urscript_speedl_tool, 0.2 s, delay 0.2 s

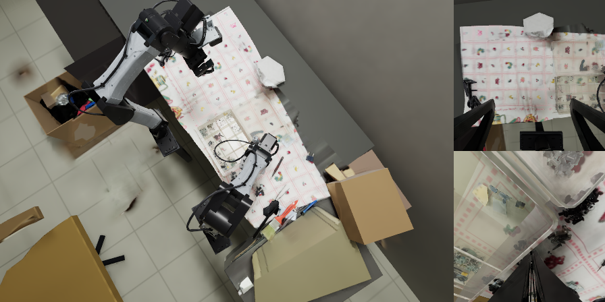R 103 1001 122, -1 100 0, 96 1 -27, 5. L -79 712 449, 39 89 23, 49 1 -87, 98. Camera 1016, 0 98 18, 100 0 0

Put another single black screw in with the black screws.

speedl(in_tool([0.009, 0.004, -0.048, 0.01, 0.02, -0.02]), a=5) # right
rq_move(255) # right
speedl(in_tool([0.000, 0.000, 0.000, 0.00, 0.00, 0.00]), a=5) # left
rq_move(0) # left
